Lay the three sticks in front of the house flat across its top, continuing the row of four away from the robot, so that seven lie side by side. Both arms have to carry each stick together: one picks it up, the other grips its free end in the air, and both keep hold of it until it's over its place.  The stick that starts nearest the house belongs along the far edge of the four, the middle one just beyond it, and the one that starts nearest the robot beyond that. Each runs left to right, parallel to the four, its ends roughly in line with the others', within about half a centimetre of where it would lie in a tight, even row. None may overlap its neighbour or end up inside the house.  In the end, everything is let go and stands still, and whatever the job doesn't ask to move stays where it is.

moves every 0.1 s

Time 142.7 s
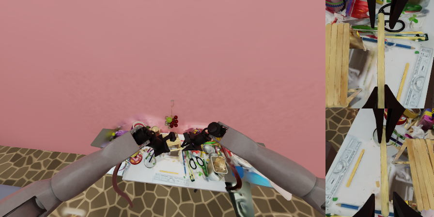C540 R526652337430571495482489598016e635616258 L507653334559580510519499402008e393618258 E500540

R500501500500500500487
hold
hold
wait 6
R496500510501500501500 L496501509502499501500
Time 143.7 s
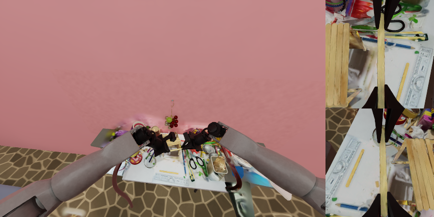C540 R526653337430571495482488598008e634617258 L507653334558580511519499402008e393618258 E500540

R493500520503499501500 L492500519504499501500
R488499530505499501500 L489499529506500501500
R488498533506499501500 L488497534506500501500
R491497524504500500500 L492496525505500501500
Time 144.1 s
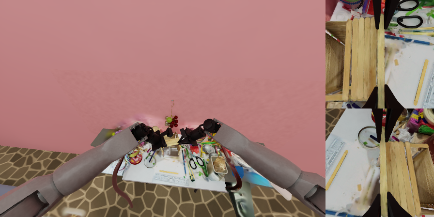C540 R521653347428570499481482597008e629618263 L503653344557580516520505402008e393617260 E500540

R493498519503500500500 L493498520504499501500
R495499519503499500500 L493501518503499501500
R495500519503499501500 L493502518503499501500e499493508
R496500516503500500500 L494500516503500501500e498492508
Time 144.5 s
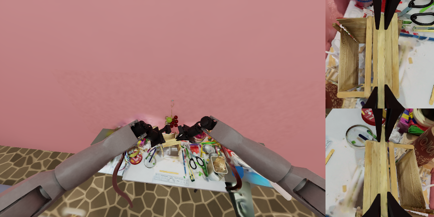C540 R519654353428569501481479596008e625619267 L501654350556580519521509403008e393615262 E500540

R497498509 L497496511
R499499507 L498499508
R500502507 L499503507
R500503508501500500500 L500505507501500500500
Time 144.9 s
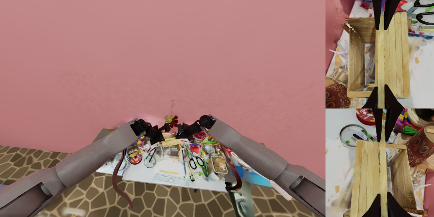C540 R518655357428569502481477596008e623619269 L500654354556580521520511403008e394614264 E500540

R501503507 L499505508
R501503507 L501504508
R501503507501499500500 L501504508502499500500
R502501506 L500502507
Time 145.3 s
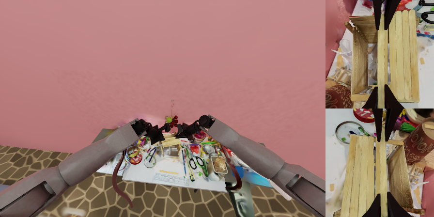C540 R519656359427569503481476595008e621619269 L500656356556580522521512403008e395615265 E500540

R502500503 L499501504e499496503
L499500502e498495503
L499498503
L500498501
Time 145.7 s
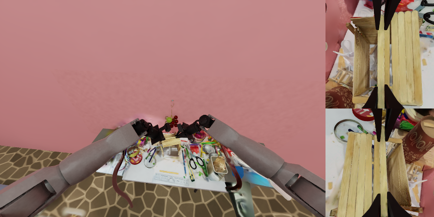C540 R519657360428569503481476595008e621619270 L501656356556580523521513403008e395614266 E500540

L500499501
hold
R500499500500500500513
R500500500500500500513
R500500500501500500508
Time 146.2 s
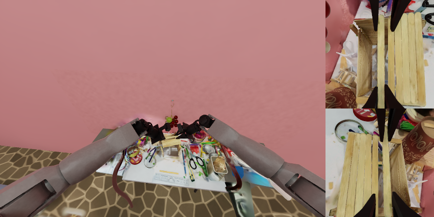C540 R519656359428569502480476595019e621619270 L501656357556579523521514403008e395614266 E500540

L500502498
L499502498
L499502498
R502496501
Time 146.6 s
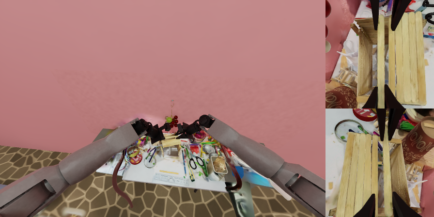C540 R519656359428569503480476595020e621619270 L500656357556579523521514403008e394614266 E500540

R504492501
R511489501 L500500500496501498500
R516488502 L500500500493502497500
R517489504 L500500502494502497500
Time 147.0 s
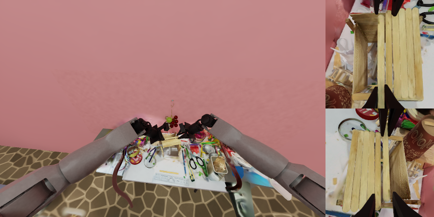C540 R522655359428570502480476595020e623618269 L499657356558580518520507402008e394613266 E500540

R513490504 L501498503496501498500
R509492502 L503498501496501498500
R506493501 L504498500497501498500
R504494502 L504501502
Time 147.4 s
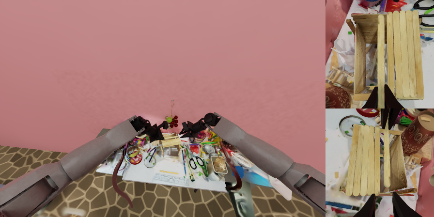C540 R526653359429570502480476595020e626616268 L499656357560579513519501402008e395613268 E500540

R502495502 L505503503
R501495501 L506504504
R500495501 L506503503e503498506
R500496501 L504502501e501497505
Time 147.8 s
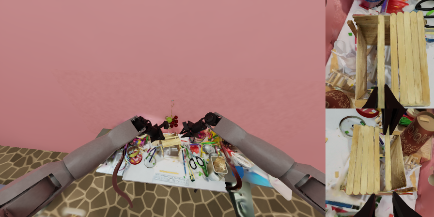C540 R527652360428570503480476595020e626616268 L501658358561579512519501402008e397613269 E500540

R500497501 L502499501
L501498502
L501498501
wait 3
L501500498
L502501496
L502502496
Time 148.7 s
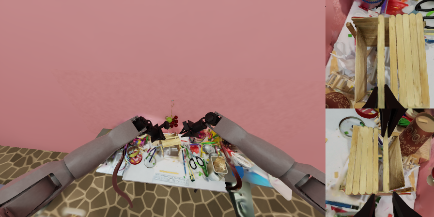C540 R527652360428570503480476595020e626616268 L502658358561578513519501402008e397613269 E500540

L501501497
L500502499
L500502499
L500502499
L500501499
L500501498499499498500
L500500498499499495500
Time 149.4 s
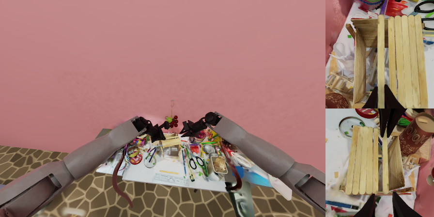C540 R527652360428570503480476595020e626616268 L502657358562577513519501402008e397613269 E500540

L500501498499499497500
L500502498
hold
hold
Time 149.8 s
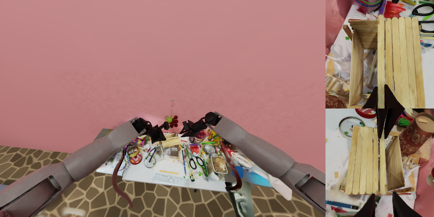C540 R527652360428570503480476595020e626616268 L502658357564576512520499402008e397614268 E500540

hold
L499500501500500500508
L499500501500500500508
L500500501500500500506
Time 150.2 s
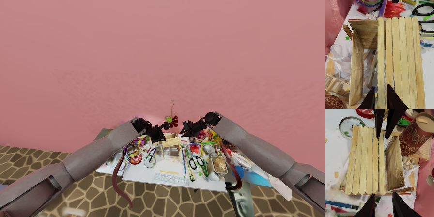C540 R527652360428570503480476595020e626616268 L502658357564576512520499402014e397614268 E500540

hold
hold
hold
R497501486497502499500 L497495500500500500511
R494503472494504498500 L494490499500500500511
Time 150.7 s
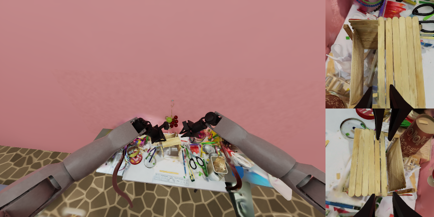C540 R526651359429570503481477595020e627616268 L502658357564576512520499402019e396614268 E500540

R492504463493505498500 L493489495500500499506
R493510460493505497500 L494489492
R493511459493505497500 L495492488
R493509461493505497500 L496496485500500499500
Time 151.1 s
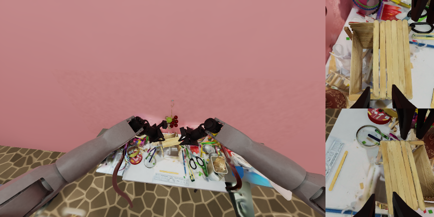C540 R522651343431573502488486598020e631617261 L500653354565575513519500402025e393612265 E500540

R493508461493505497500 L497498484
R493507461493505497500 L497498484500500499500
R493510460493506497500 L497498485500500498500
R493512461492506497500 L497497485
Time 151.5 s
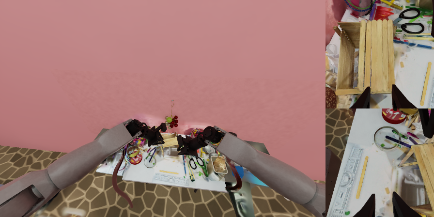C540 R519653329434575501496496600020e634619255 L499651348566574513519500402025e389612261 E500540

R492512461492505497500 L497498485
R494521470492506497500 L498498483500500499500
R495531476491506497500 L499498483500499498500
R497534481492506497500 L498499484
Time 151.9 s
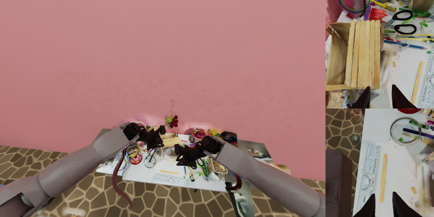C540 R518661318437578498504506600020e634623249 L499650342568572514520500402025e386612257 E500540

R497536489493505498500 L498500484499500499500e490494491
R498536495494504498500 L498498485e489493492
R499535499495504498500 L497497486500500499500
R499522498496503499500 L498498492
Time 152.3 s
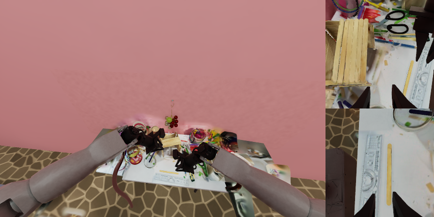C540 R517673317439579496510513599020e631627247 L498649337569572513520499402025e383610254 E500540

R499519498497502499500 L498500491
R499519499497502499500 L499500490500500499500
R499519499497502498500 L499499489
R499517497498502499500 L499499492
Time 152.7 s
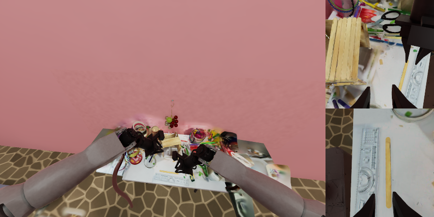C540 R517678317440580495512516598020e629629246 L498649333569571513520499402025e381610251 E500540

R499514497 L499499494501500499500
R500514497498501499500 L500499495
R500509499 L500500496
R498507501
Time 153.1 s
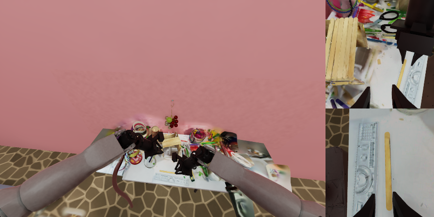C540 R517682317440580494514517598020e628630245 L498648332570571514520500402025e380609250 E500540

R496507501 Le497495502
R496509501 Le497494503
R496508501e498499505
R498505501e500498504 L500498502
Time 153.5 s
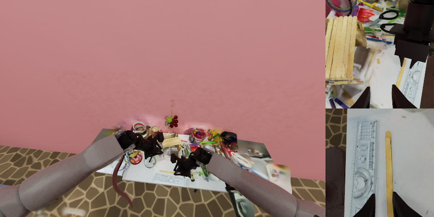C540 R515685316440580493513518597020e627631246 L497649331570571514520499402025e379608250 E500540

hold
R501499503
hold
hold
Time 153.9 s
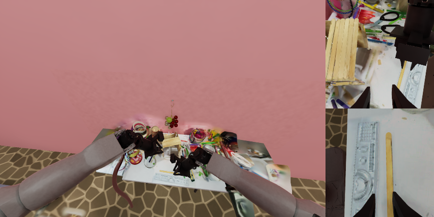C540 R515685316440580493513518597020e626630247 L498648332570570514520500402025e379608250 E500540

hold
hold
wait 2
R501507500
R501513501501501501500
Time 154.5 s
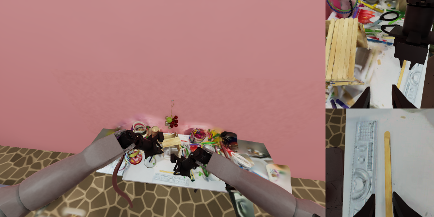C540 R516686317440580494514517598020e626630247 L498648332570570514520500402025e379608250 E500540

R500511502
R498508500
R497506499
R498507500
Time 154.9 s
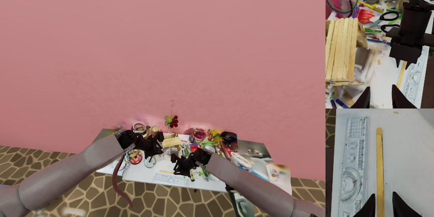C540 R516688319439579495514517598020e626631246 L498648332570570514520500402025e379608250 E500540

R499505499500500499488
R499504498500500499488
R499503496
R500503497
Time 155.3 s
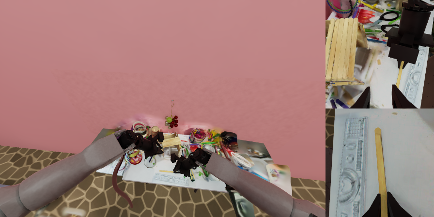C540 R515689319439579496515516598008e625631246 L498648332570570514520500402025e379608250 E500540

R500504497
R500504497
R500499497
R500496497
R500492498
R500489500
R500491501
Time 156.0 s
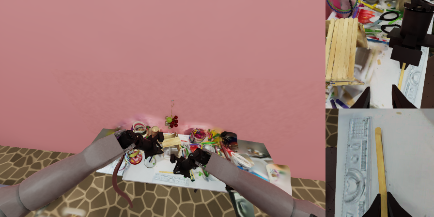C540 R515688318440580495515517597008e625631246 L498648332570570514520500402025e379608250 E500540

R500494502
R501496502e504496503
R501496503e504496503
R501496503
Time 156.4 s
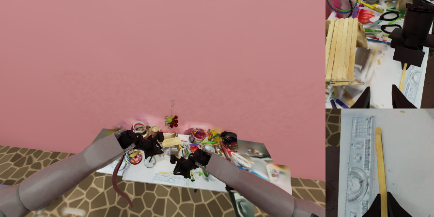C540 R515688317440580494514518597008e626631247 L498648332570570514520500402025e379608250 E500540

R500496503
R499498501
hold
hold
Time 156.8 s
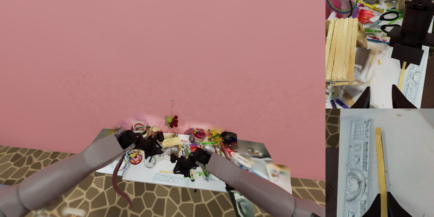C540 R515687318440580495515517597008e626630247 L498648332570570514520500402025e379608250 E500540

hold
hold
R500491500500498500500 L501500500
R500483500500496500500 L503501500
R502471507501494500500 L504501501
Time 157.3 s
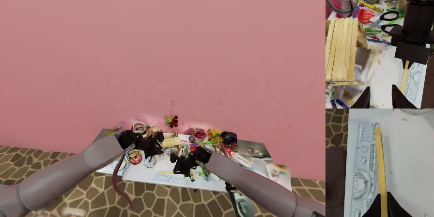C540 R515684317440580492511518598008e627629248 L498648332570570514520500402025e379608250 E500540

R505466514501492500500 L506501501
R506472514501494500500 L505501501
R507474519502494500500 L505501501
R507473518501492500500 L505502501
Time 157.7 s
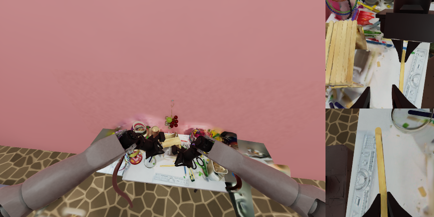C540 R517671322441579485500518598008e629622257 L499649332570570514520500402025e380609251 E500540

R507476517501493499500 L504502502
R508473523502494499500 L505501501
R509473523501493500500 L505502501
R508476521501494500500 L504502502e501498506
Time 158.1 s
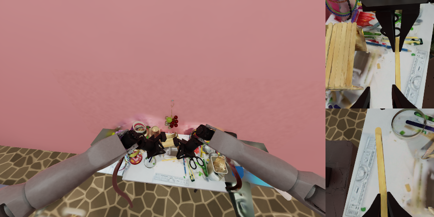C540 R519661327442579480491518598008e629617264 L501649332570570514520500402025e381609252 E500540

R505487514502497499500 L503502501e500496505
R503491509501497499500 L502498502
R503490507500496500500 L502497503
R503491508500497500500 L502499502
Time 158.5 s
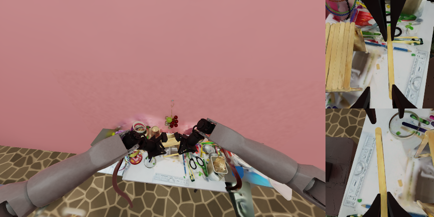C540 R522656332444579477486518597008e629613268 L502650332570571514520500402025e381609253 E500540

R503490509501498500500 L501500501
R502492508501498500500 L502500501
R501494506500498500500 L502499501
R501494505500498500500 L502499501
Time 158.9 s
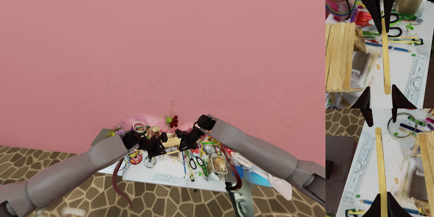C540 R523653335444579476483518597008e629611271 L502650332570570514520500402025e381609253 E500540

R501494505501498500500 L502499502
R501494505501498500500 L502500502
R501497504 L502500501
R500499502 Le499496504
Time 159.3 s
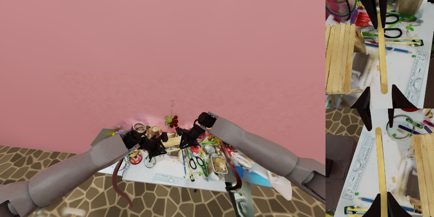C540 R523650336444579476482517597008e629610272 L503650332570570514520500402025e382609254 E500540

Le498495503
hold
hold
hold
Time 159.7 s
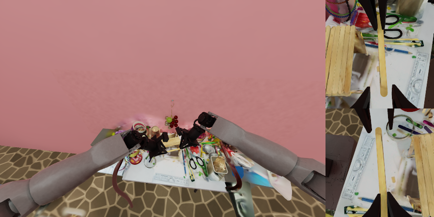C540 R523650336445580476482517597008e629610272 L503650333570570514520500402025e382608255 E500540

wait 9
L503501499499499501496
L506502498499497501500
L508502497499496501500
L509503496
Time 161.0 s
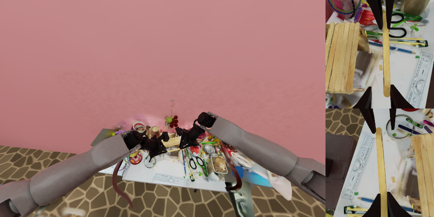C540 R523651336445580476481517597008e629610272 L503651333568572517524500403021e382609255 E500540

L509505496
L507505500
L504503501e501498505
L503502499e500497503
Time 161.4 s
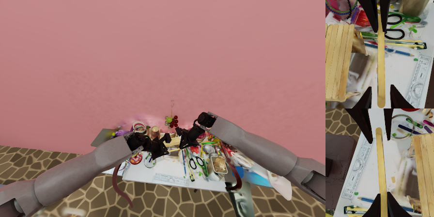C540 R523651336445580476481517597008e629610272 L506653332568572516524498403021e384610255 E500540

L501498500
L500496503
L501497502
hold
